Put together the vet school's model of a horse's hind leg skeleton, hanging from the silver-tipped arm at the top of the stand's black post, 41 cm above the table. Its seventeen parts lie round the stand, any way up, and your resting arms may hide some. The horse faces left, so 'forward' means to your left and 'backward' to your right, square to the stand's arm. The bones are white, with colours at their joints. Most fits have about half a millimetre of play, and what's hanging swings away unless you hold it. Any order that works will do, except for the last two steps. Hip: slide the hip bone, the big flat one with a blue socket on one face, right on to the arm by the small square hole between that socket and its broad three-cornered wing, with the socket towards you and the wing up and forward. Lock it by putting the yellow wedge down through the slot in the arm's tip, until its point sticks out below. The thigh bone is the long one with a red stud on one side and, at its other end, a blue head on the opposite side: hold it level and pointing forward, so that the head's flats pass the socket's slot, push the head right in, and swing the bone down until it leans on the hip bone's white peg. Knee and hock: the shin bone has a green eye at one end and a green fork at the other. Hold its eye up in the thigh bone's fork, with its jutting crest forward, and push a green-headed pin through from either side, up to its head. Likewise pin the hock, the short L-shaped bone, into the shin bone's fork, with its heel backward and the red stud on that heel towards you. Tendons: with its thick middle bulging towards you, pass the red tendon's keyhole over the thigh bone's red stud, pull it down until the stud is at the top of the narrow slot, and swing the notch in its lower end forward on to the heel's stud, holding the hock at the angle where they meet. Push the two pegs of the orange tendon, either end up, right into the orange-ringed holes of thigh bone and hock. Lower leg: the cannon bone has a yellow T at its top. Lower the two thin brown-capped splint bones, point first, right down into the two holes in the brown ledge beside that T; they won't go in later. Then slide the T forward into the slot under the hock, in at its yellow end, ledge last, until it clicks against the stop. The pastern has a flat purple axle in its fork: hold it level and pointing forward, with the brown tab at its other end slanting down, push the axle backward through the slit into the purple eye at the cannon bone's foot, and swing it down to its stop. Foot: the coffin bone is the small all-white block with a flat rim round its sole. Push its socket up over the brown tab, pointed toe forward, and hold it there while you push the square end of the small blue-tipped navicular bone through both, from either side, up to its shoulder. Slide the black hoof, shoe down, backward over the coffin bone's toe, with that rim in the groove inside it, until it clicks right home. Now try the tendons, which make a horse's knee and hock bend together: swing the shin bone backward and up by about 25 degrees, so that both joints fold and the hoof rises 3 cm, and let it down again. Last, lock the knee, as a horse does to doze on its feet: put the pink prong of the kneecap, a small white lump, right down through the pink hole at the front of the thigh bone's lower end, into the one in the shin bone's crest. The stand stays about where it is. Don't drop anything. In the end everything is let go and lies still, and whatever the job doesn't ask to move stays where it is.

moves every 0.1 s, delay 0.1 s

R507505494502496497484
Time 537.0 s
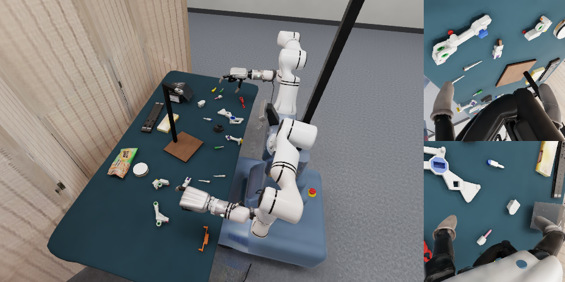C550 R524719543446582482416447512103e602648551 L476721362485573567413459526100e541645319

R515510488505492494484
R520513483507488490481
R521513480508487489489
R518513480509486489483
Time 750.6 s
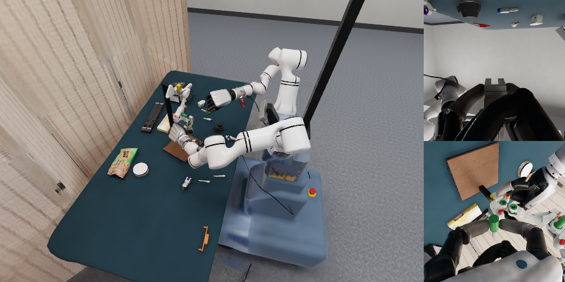C550 R493703468430570486455441433012e593674543 L467724463555518581417500556023e502652371

hold
hold
L501497501502503500490
L502494503505505500490
L502496501503504501490
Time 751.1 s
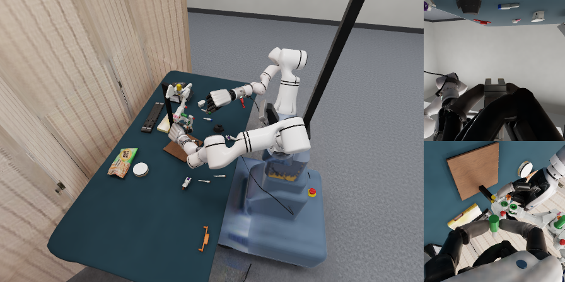C550 R493703468430570486455441433012e593674543 L467723463557515581418499558023e502652371

L501497499
L499496497
L499495498
L500495498
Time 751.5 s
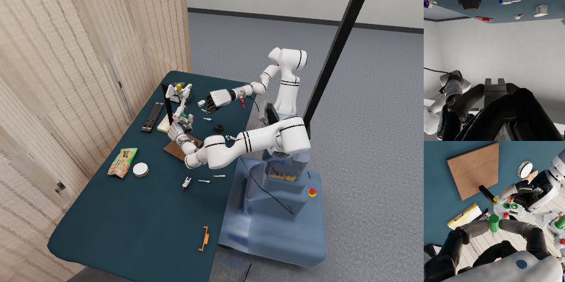C550 R493703468430570486455441433012e593674543 L467721463559515580420497560023e502652371

L500495498
L499495498
L499496498
L499496498
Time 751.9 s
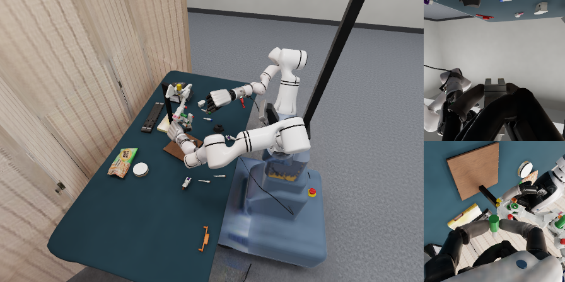C550 R493703468430570486455441433012e593674543 L467719462559514580420497560023e502650370

L500496498
L500497499
hold
hold
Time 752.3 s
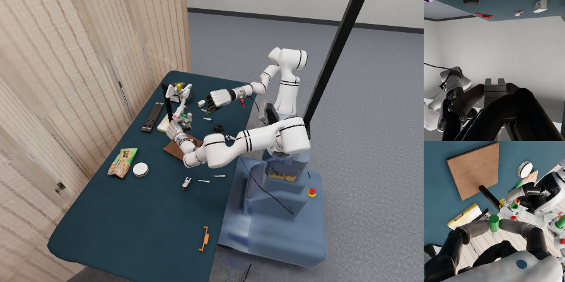C550 R493703468430570486455441433012e593675543 L466718461559515580420497560023e501649370

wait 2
R497491491
R494483482
R491488470500500500494
R490501464
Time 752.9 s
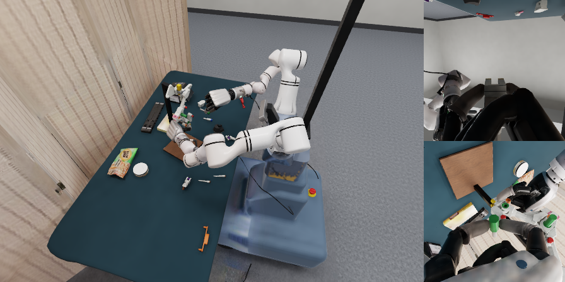C550 R492699465429569487455441433012e593677541 L466718462559515580420498560023e501649370

R490519466500499498494
R488531474
R488534482
R489527486
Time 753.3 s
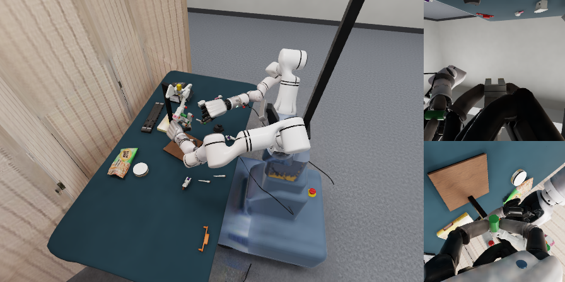C550 R486707452431571488454443432012e589689531 L466718461559515580420498560023e501649370

R488514496
R488503503
R489497507
R490499507
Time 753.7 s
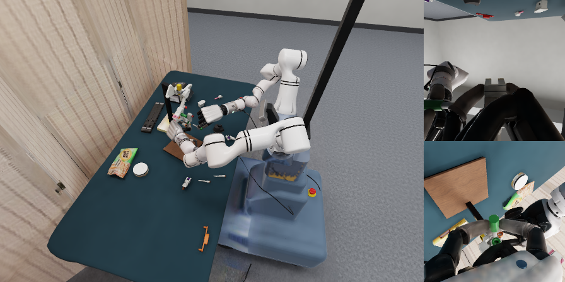C550 R482713451430571487454442432012e582690529 L466718461559515580420498560023e501649370

R493499504
R495499503
R497500502
hold
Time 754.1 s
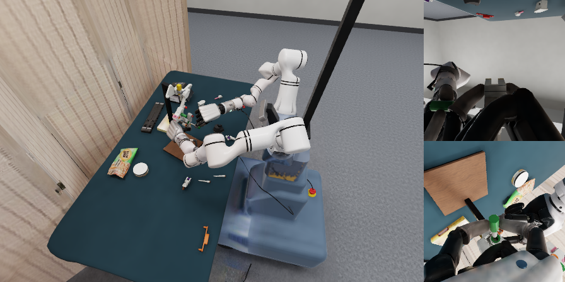C550 R480713453430570487454442432012e580688530 L466718461559515580420498560023e501649370

hold
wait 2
L500500499499500500507
L499500498498501500500
L498500498
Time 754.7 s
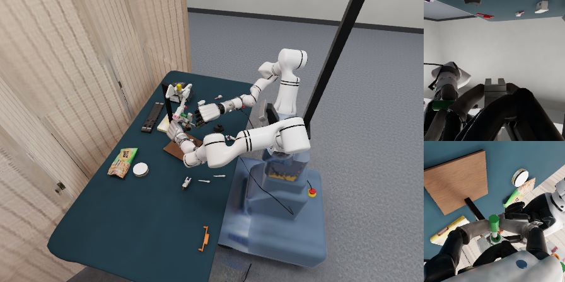C550 R479713453430570487454443432012e579688530 L467718461559515579420498560023e501648370

L498500499
hold
hold
R498500500500501500507
R495500500500502500500
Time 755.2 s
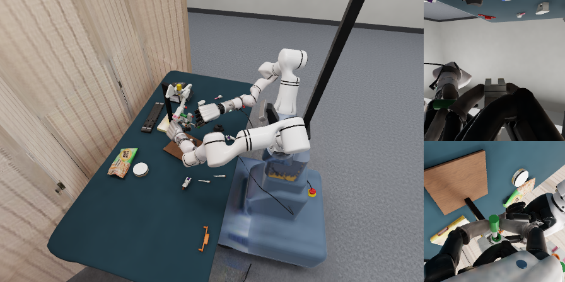C550 R479713453430570488454443432012e579688530 L466718461560516579420499561023e501648370

R494500501
R495500502
R496500502
R497500503
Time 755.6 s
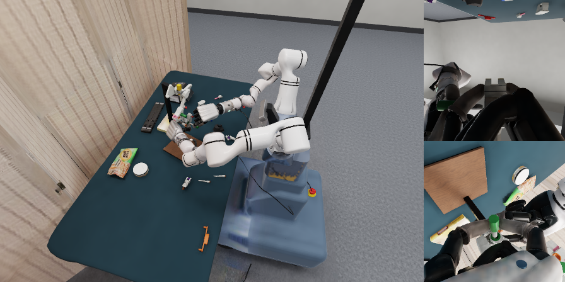C550 R477713454430570489454443433012e579689529 L466718461560516579420499560023e501648370

R497500504
R496499503
R496499502
R496499503
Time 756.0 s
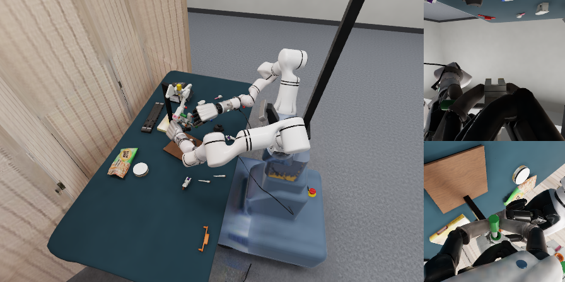C550 R476713454430570488453443433012e578688530 L466718461560516579420499560023e501648370

R496499504
R496499504
R497500503
R498500503
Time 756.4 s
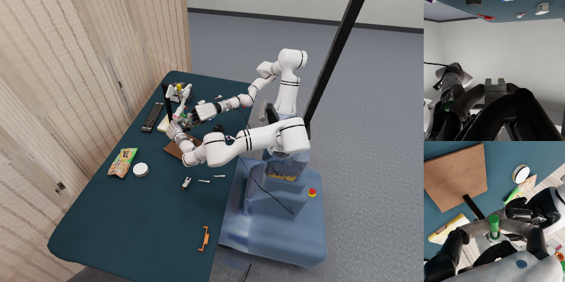C550 R475713455430570488454443433012e577688530 L466718461560516579420499561023e501648370

hold
hold
hold
R497500502
R495500504
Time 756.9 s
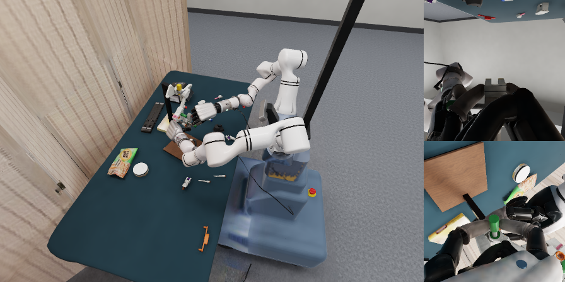C550 R475713455430570488453443433012e576687530 L466718461560516579420499561023e501648370

R494500505
R493500506
R495500505
R495500505 L502500501
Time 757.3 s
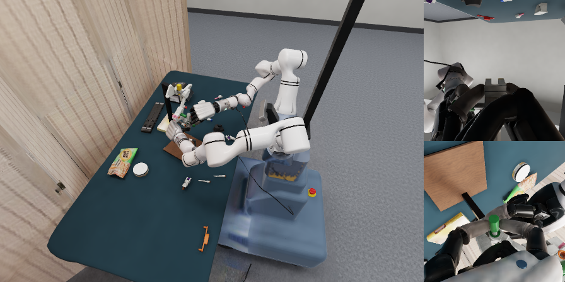C550 R473713457430570488454442433012e575686531 L466718461559516579420499560023e501648370

R494500505
R495500504
R497500504 L502500501
R497500504 L503500501
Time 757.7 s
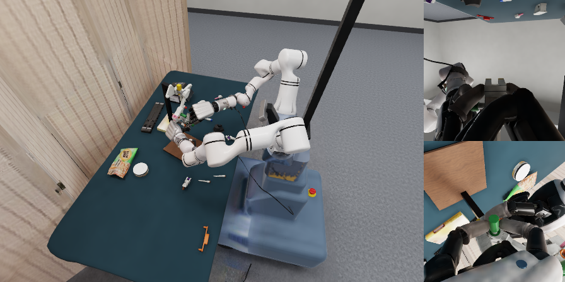C550 R472713457430570488454442433012e573685531 L465718461559516579420499560023e501648370

R497500504 L503500501
R498500504 L503500501
R498500504 L503500501
R498500504 L503500501
R498500504 L503500501
R498500504 L503500501
R498500504 L503500501
R498500504 L503500501
R498500504 L503500501
R498500504 L502500501
R498500504 L502500501
R496500504500503501500 L502500501
R494501503501504503500 L502500501
R495501504501500504500 L503500501
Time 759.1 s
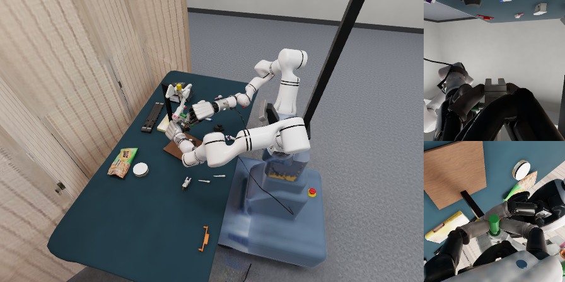C550 R471713457429570489454442433012e573686531 L465718461559516579420499560023e501648370

R497502506501495504500 L504500502
R498500506501496499500 L504500502
R498498506500499493500 L504500502
R496499505497505495500 L504500502
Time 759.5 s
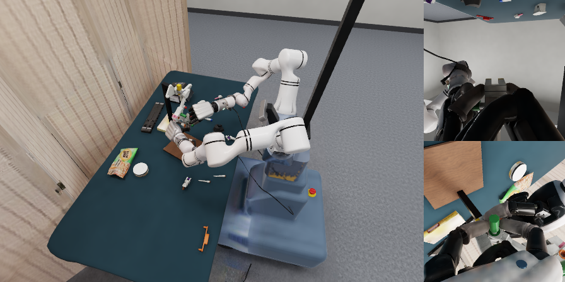C550 R471713457429569485457442431012e571684531 L465718460559516579420499560023e501647370

R495500504496510501500 L504500502
R496502504501507503500 L504501502
R499503503508501503500 L502501501
R500502503503495503500
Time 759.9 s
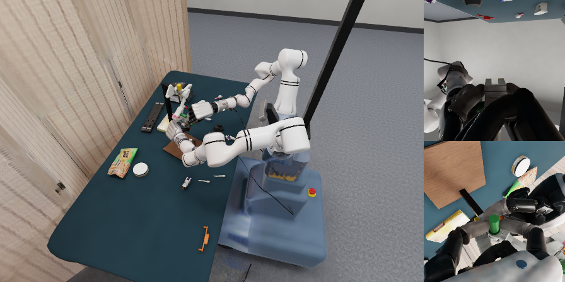C550 R470712458428569490453441435012e574688529 L466718461559516579420499560023e501647370

R501501504495492502500
R500499503498497497500
R499499501503504492500
R498500501501504496500
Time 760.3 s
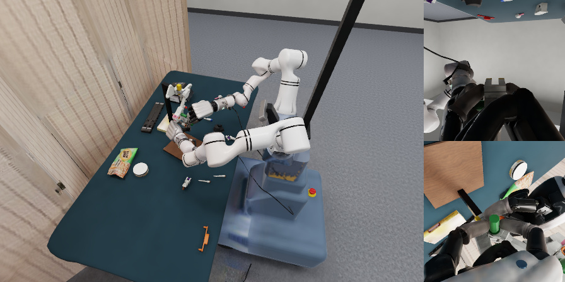C550 R470712458429569487456442431012e570683532 L466718461559516579420499560023e501648370

R499501500498502502500e499503496
R500501500500500503500
R500501499
hold
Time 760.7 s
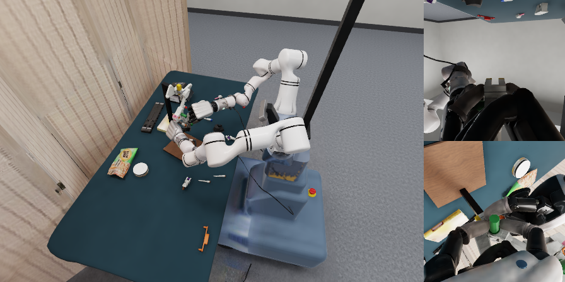C550 R470713458429569488455442433012e571684531 L466718461559516579420499560023e501648370

hold
hold
hold
R500500499499500500518
R500500499499500500518
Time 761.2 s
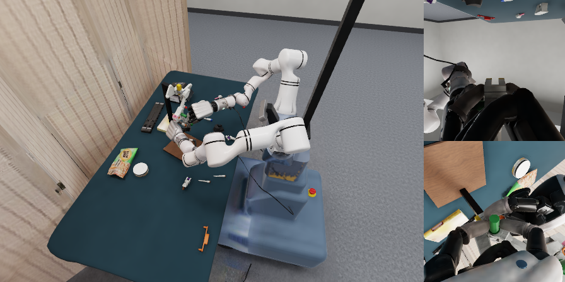C550 R470713458429569488455442433012e571684531 L466718461559516579420499560023e501648370

R500501499500500500508
R500500500500500500505 L498500499
L498500499
L497500499
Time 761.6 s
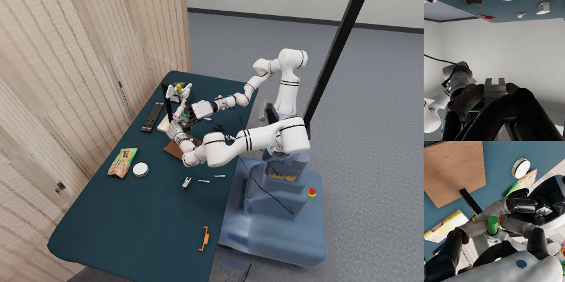C550 R470713458429569488455442433017e571684532 L467718461560516578421499561023e501648370

R504496500 L497500499
R509492501 L498500499
R517484504
R522478505
R514487505
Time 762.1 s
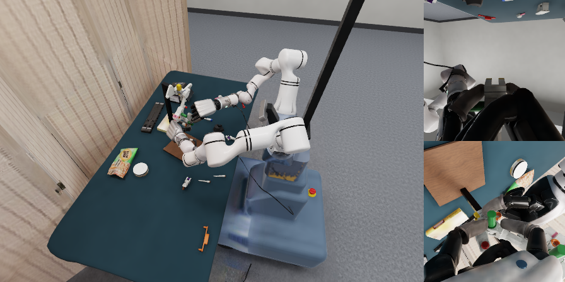C550 R475708458429569488455441432017e575684533 L466718461560516579420499561023e501648370

R504498504
R501502502
hold
hold
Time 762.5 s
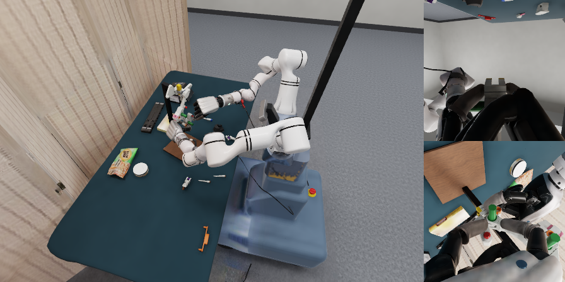C550 R477706459429569488455441433017e580683535 L466718461560516579420499560023e501648370

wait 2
R511507510501503499500
R522514519501505498500
R531521528502507497505
R535523532503508497505
R537526534502509496505
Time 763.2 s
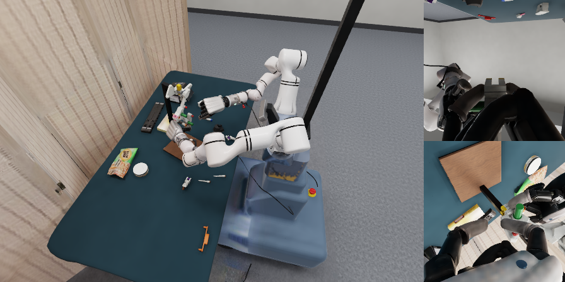C550 R487712467430571495448444435018e590683536 L466718461560516579420499560023e501648370

R536526535503509496500
R535525536503510497505
R534524536503510496505
R533525538504510495505
